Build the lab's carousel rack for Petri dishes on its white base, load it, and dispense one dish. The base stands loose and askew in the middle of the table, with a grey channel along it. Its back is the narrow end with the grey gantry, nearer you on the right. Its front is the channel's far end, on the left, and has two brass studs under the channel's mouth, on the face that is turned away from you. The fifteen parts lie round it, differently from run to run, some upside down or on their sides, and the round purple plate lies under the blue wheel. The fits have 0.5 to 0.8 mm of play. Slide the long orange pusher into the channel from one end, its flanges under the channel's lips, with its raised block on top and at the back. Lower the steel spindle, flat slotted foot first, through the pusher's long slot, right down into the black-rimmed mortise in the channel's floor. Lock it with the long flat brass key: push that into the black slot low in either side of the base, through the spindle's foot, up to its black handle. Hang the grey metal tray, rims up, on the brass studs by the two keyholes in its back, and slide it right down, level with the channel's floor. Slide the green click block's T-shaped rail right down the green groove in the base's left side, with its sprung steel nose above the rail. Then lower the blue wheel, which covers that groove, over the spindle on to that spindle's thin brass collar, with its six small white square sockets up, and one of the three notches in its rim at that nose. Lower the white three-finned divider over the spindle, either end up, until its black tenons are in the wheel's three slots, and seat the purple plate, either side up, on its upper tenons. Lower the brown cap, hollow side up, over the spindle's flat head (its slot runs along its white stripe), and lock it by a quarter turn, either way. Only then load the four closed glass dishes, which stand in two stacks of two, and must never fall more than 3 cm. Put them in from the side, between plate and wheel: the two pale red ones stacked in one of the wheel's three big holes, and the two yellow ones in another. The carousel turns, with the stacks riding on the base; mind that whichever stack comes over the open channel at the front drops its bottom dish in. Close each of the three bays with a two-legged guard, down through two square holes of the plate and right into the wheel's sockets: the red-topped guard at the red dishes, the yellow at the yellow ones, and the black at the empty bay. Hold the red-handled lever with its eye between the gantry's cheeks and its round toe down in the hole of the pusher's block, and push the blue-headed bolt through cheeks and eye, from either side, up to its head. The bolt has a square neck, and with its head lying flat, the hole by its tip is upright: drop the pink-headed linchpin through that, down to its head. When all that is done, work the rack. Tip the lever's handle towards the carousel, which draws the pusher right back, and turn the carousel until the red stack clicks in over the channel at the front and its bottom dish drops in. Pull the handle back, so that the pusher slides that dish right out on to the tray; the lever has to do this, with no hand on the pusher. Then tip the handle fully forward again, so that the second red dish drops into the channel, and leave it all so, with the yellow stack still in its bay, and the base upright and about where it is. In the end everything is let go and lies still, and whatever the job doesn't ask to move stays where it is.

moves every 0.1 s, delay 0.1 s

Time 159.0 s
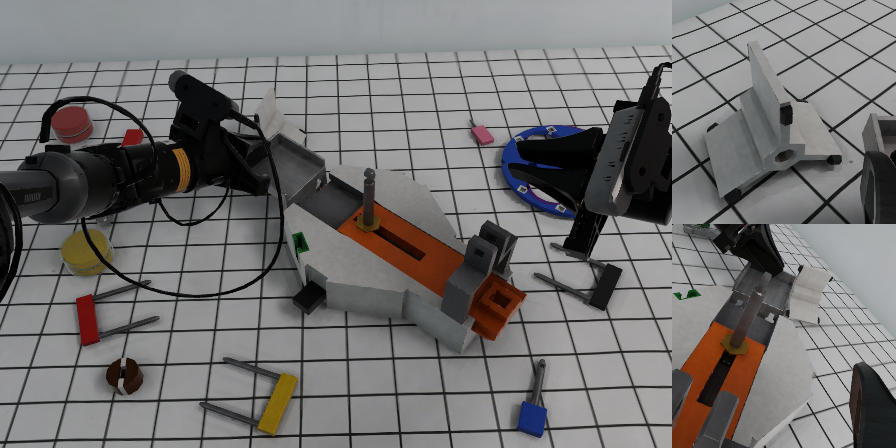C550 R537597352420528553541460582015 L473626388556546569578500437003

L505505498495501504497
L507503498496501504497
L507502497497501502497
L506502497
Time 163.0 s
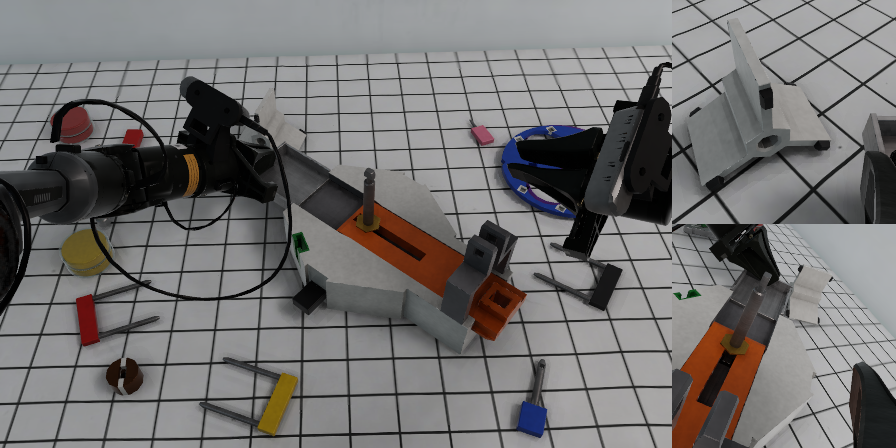C550 R537597352420528553541460582015 L475629386555550567577500437003

L498505501
L498504501
L498502501
hold
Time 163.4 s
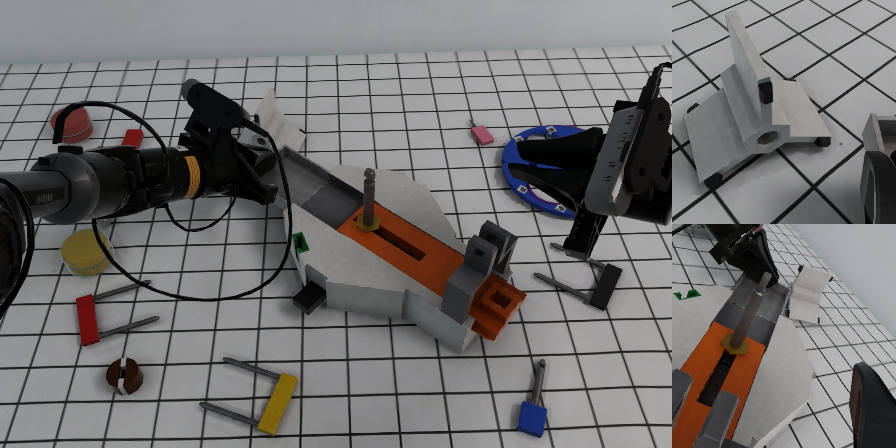C550 R537597352420528553541460582015 L475630387555550567577500436003

hold
hold
L500501500501500499497
L500502500502499499497
L500502500503500498497
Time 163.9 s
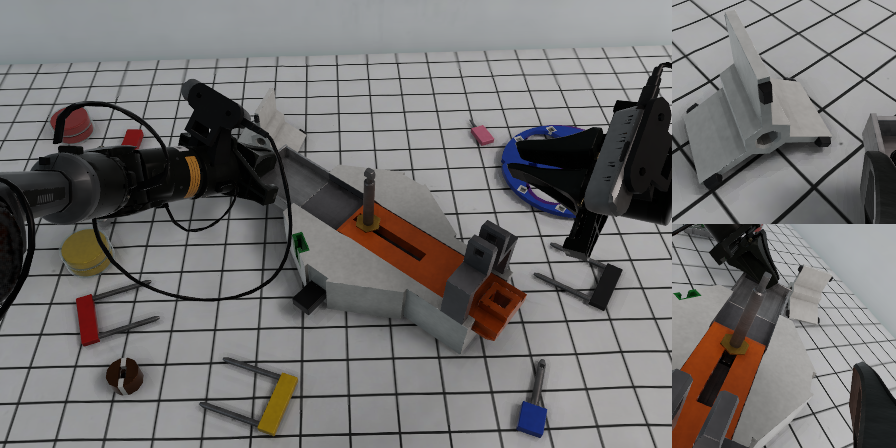C550 R537597352420528553541460582015 L475630387556549567577500436003

L500503500503499498498
L499503501501499499497
L498502501500499501498
L498502501
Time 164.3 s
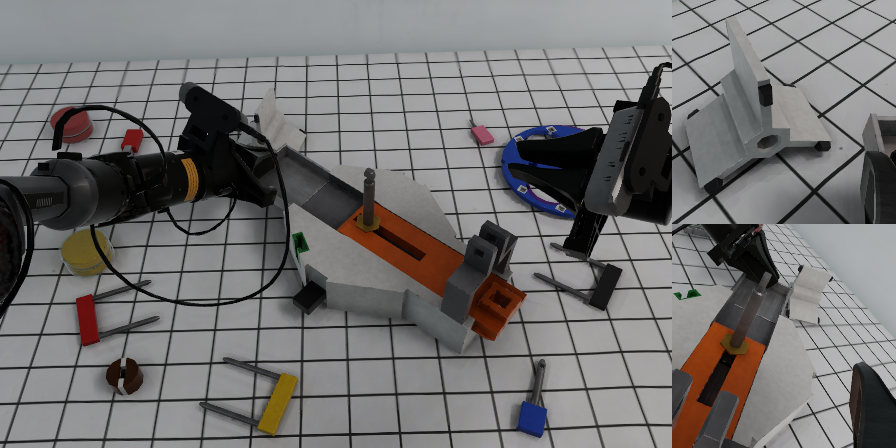C550 R537597352420528553541460582015 L475630387557547568577500436003

L498503501
L498503501
L498502502
L497503502
L498502501
L498502501
L498502501
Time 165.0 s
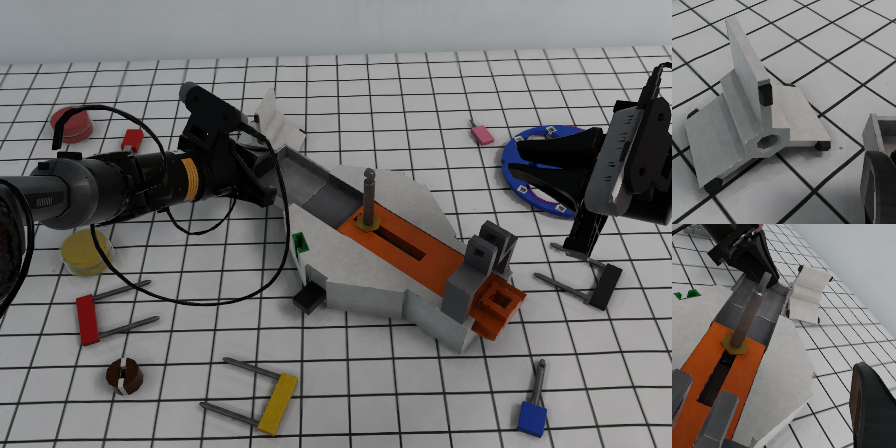C550 R537597352420528553541460582015 L475630387556547568577500436003

L498502501
L499501501
hold
L499501501
hold
L499501501500500501514
L499501501500500501512
L500500500500500500509
L502501497
L502501497
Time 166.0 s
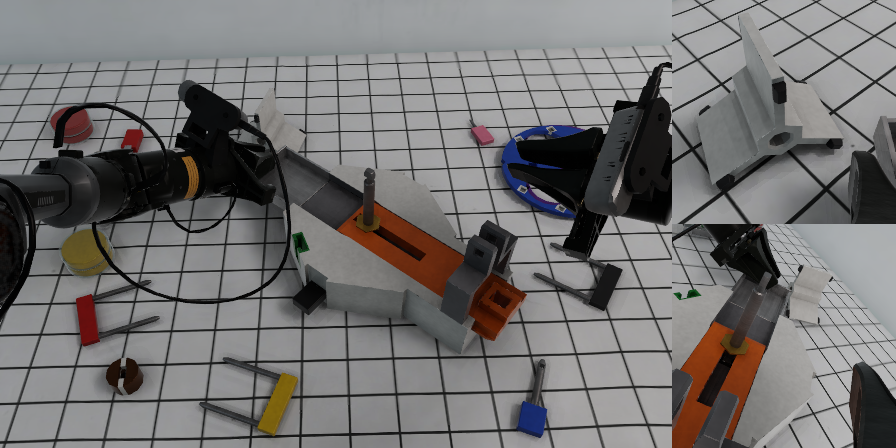C550 R537597352420528553541460582015 L474630388554548569578502437014

L502500497
L502488497
L501476497
L499468502499496498500
L497464508498490496500
L490476514497483495500
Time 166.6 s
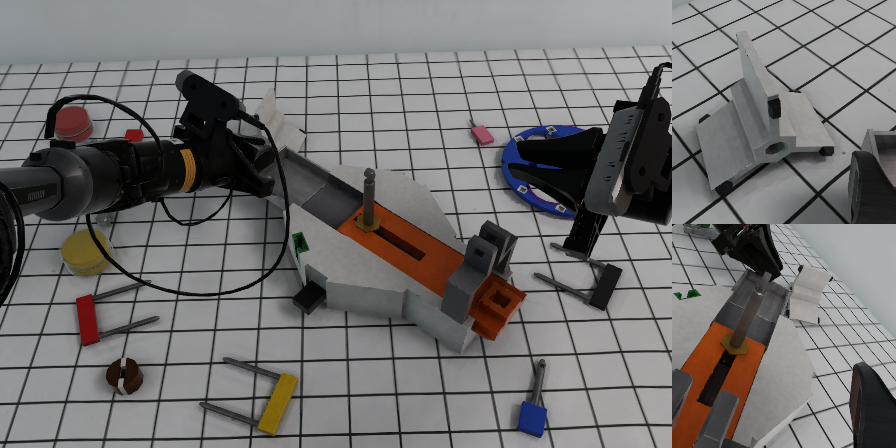C550 R537597352420528553541460582015 L473624388553549570580499440014

L486487516497479495500
L481499515496477496507
L476503513495476496507
L470506510495476498508
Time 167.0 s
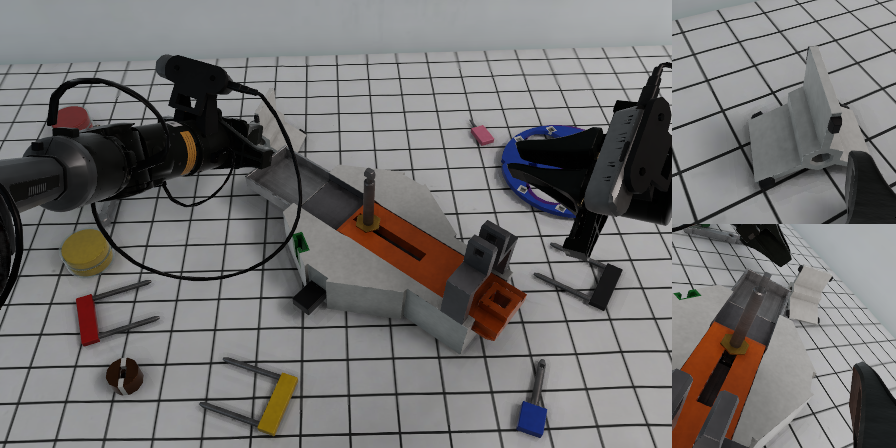C550 R537597352420528553541460582015 L467623392537550578592493461020

L466507507494476500505
L461509501493477503507
L458509497492478504505
L467505496494484504500
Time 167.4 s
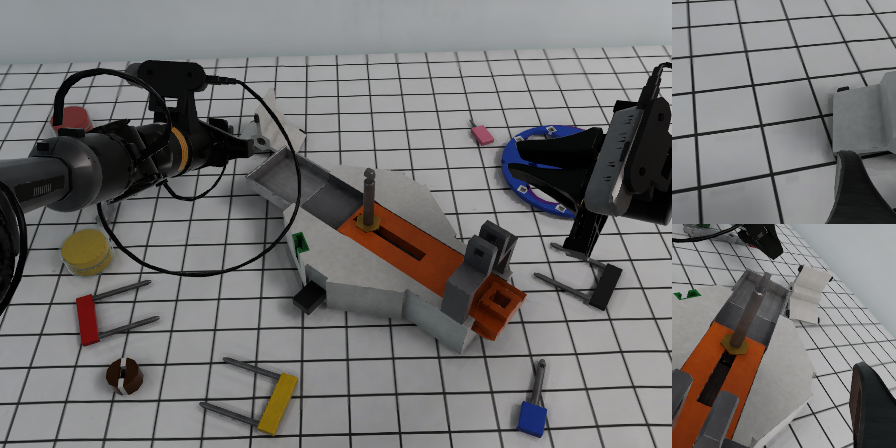C550 R537597352420528553541460582015 L455627393514557581599493487028

L466498495494485503505
L461493494495484502500
L466491495496486502500
L463491492494486502505
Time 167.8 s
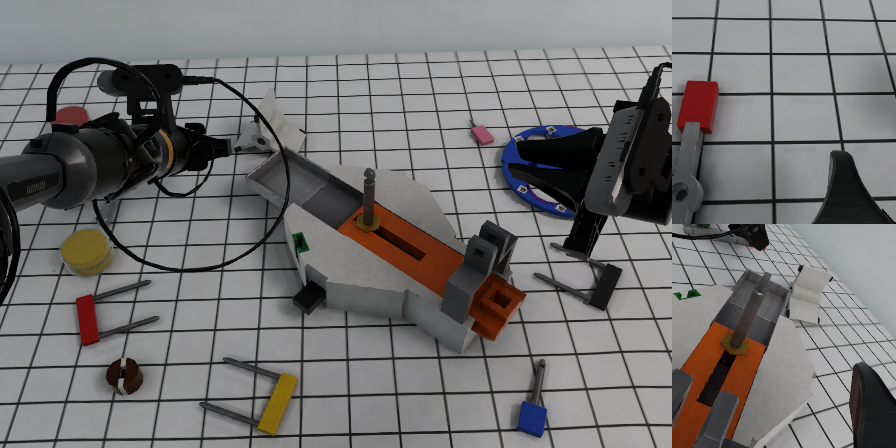C550 R537597352420528553541460582015 L444628391499563578600497504032

L461490490493486502500
L463488490493487502500
L462486488493486501505
L461484485492486501505
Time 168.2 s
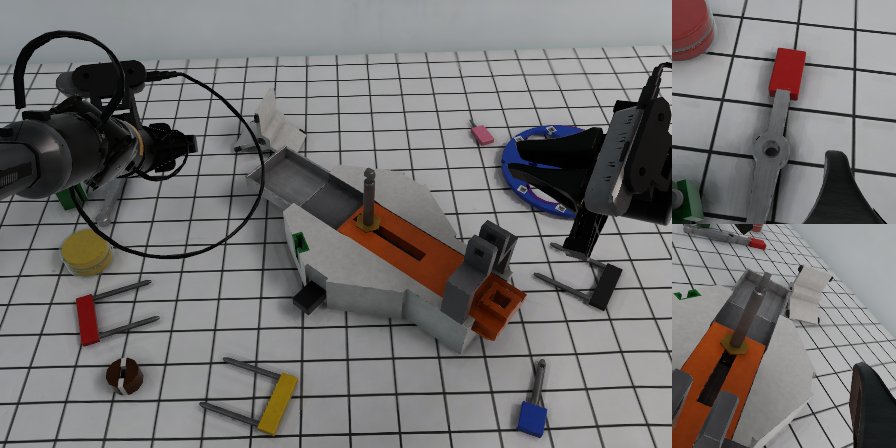C550 R537597352420528553541460582015 L433627387487570570598500518038

L464484485492487501500
L465483483491487499500
L468483482491488498500
L472483482491489497500
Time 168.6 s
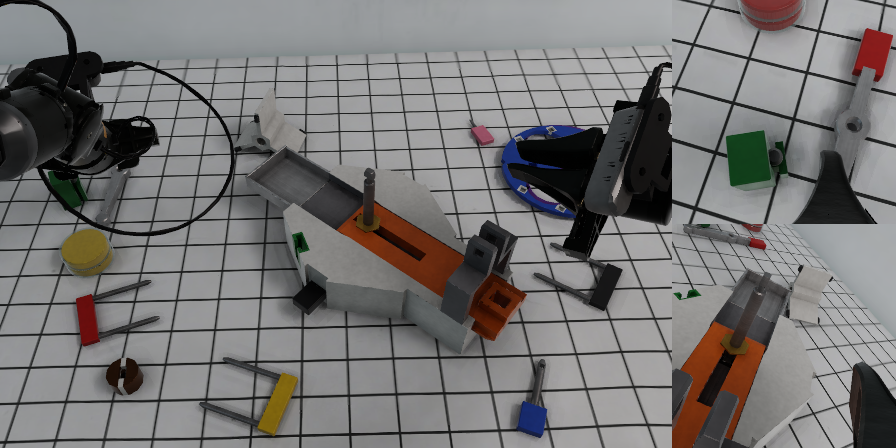C550 R537597352420528553541460582015 L422624381477577559594503533041

L481486488495493498500
L485487490495494497500
L487488491496495497500
L488488491496495496500
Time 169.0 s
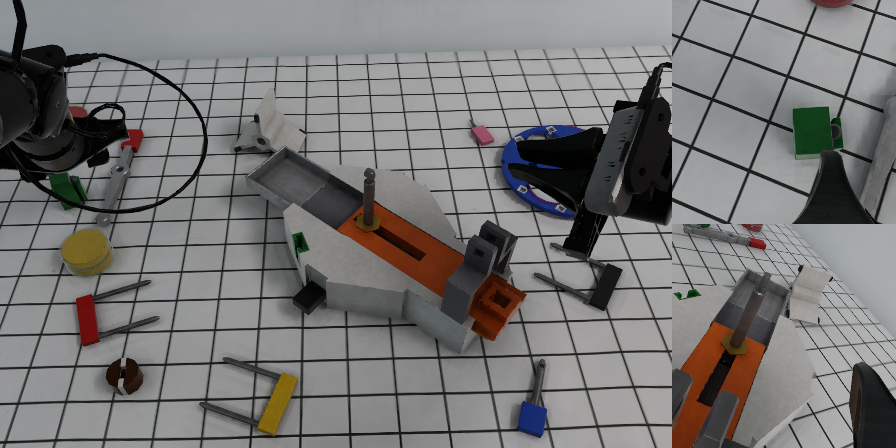C550 R537597352420528553541460582015 L416621377475582552592503539041

L489490492496496497500
L491490495498497498500
L493493498499498498500
L494497500499498498500
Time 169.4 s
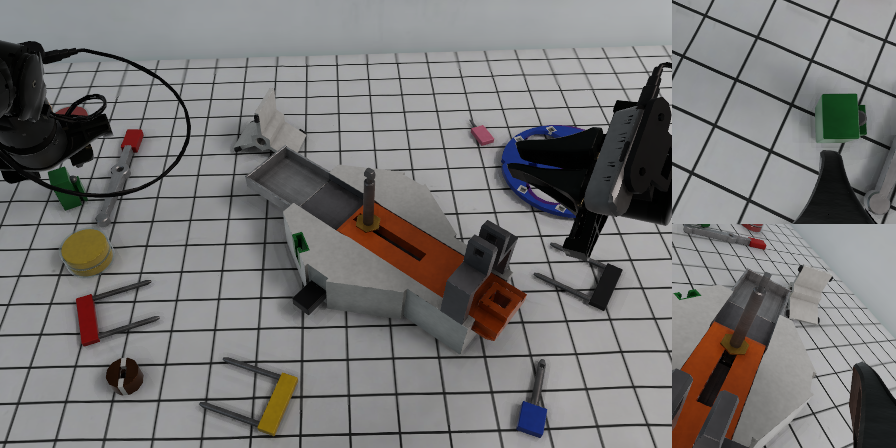C550 R537597352420528553541460582015 L413620374476586546590502543041

L493499501
L493503502499498498500
L495503501
L496501501
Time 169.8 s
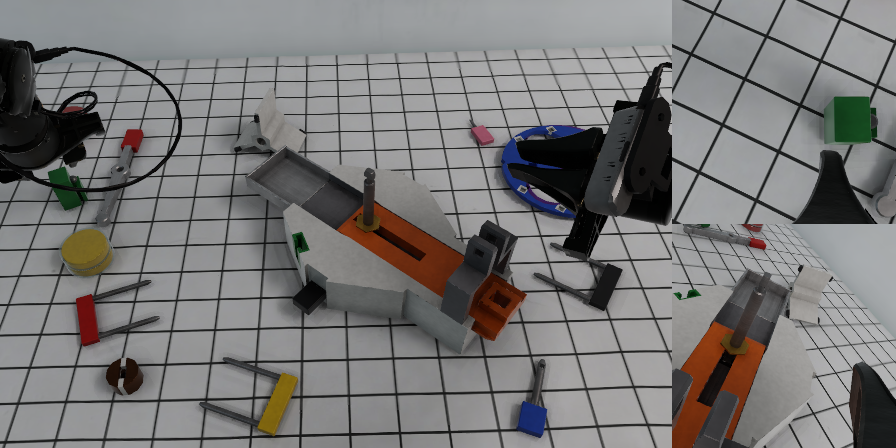C550 R537597352420528553541460582015 L412621375477586545589501545041

L498498501
L499497501
L499497501
L499498501
L499498501
L499498501
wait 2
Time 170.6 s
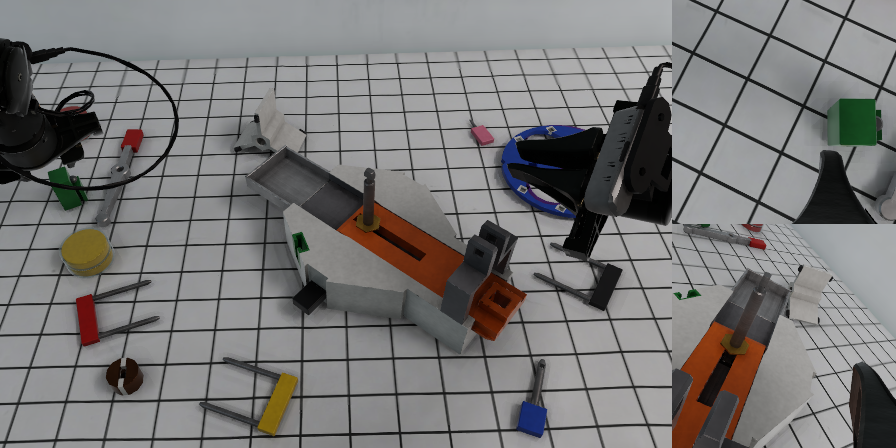C550 R537597352420528553541460582015 L411621375477587545589500545041

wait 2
L498509504
L496516508
L496518510
L496517511
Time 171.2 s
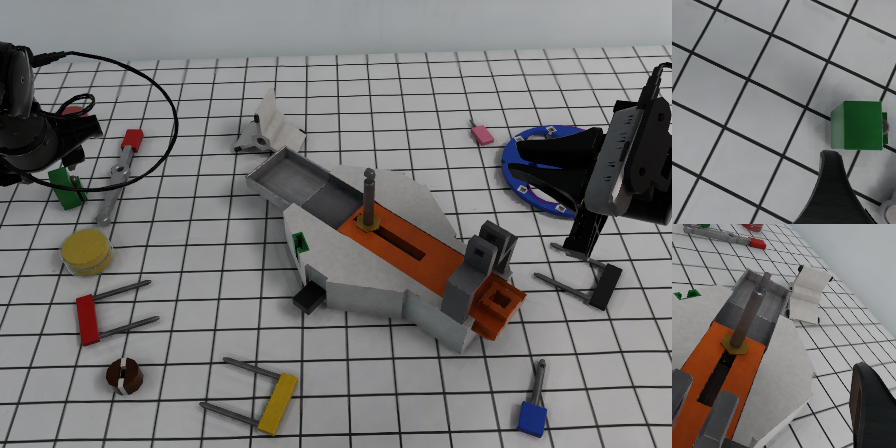C550 R537597352420528553541460582015 L410625376477587543589501546041

L497512511
L497509510
L498508509
L498506508
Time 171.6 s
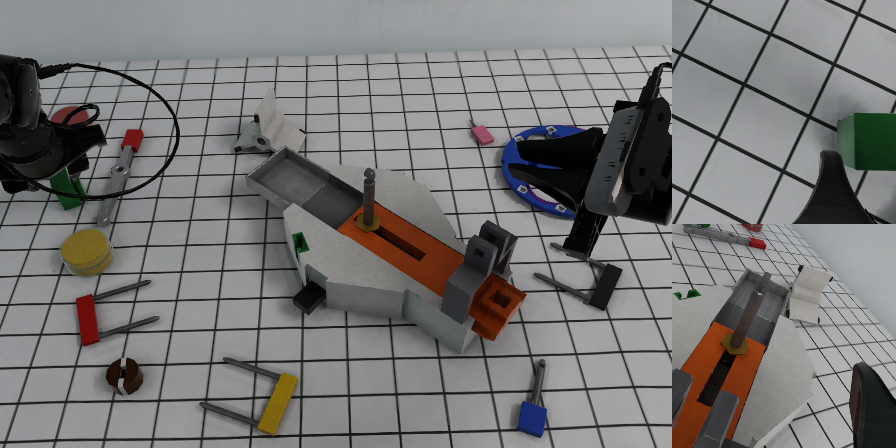C550 R537597352420528553541460582015 L409629378477587543589501546041

L498506508
L498506508
L498506508
L499504506
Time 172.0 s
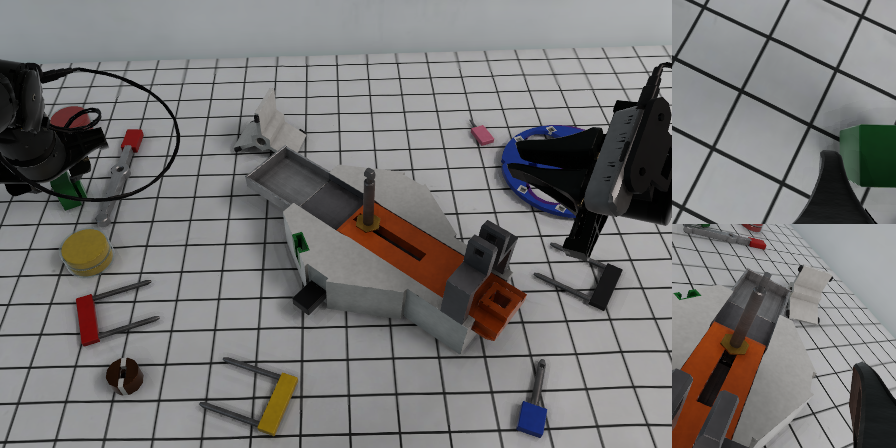C550 R537597352420528553541460582015 L408631379477587543589500546041

L500502505
L500500504
L500499504
L500499504
L500499504
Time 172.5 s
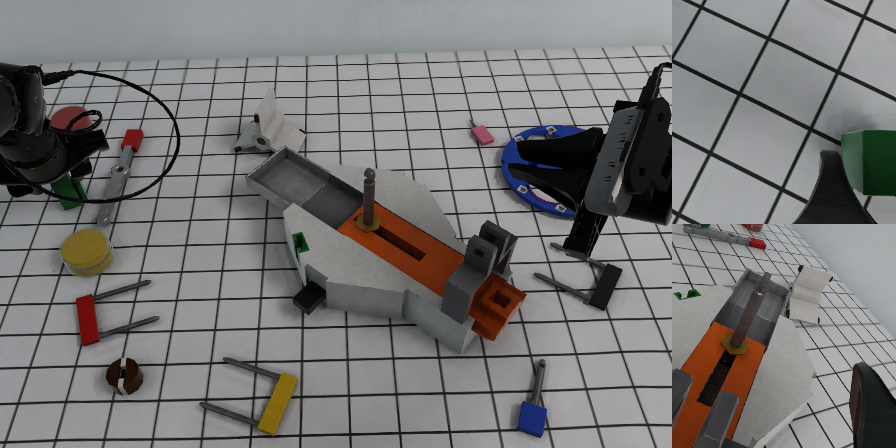C550 R537597352420528553541460582015 L408632380477587543589500546041

L500499503
L500500502501501501460
L500500501500501501460
L500500500500501501473
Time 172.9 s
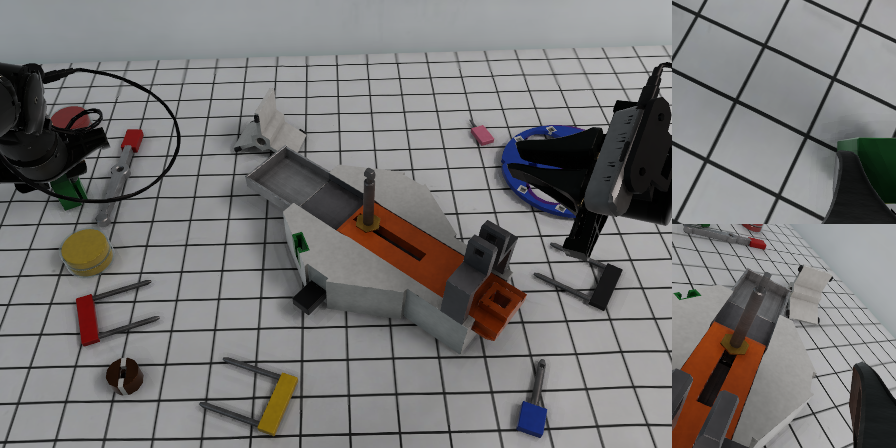C550 R537597352420528553541460582015 L408632381477587545589500546022

L500500499500500501479
L500500499500500501479
L500500499500500500479
hold
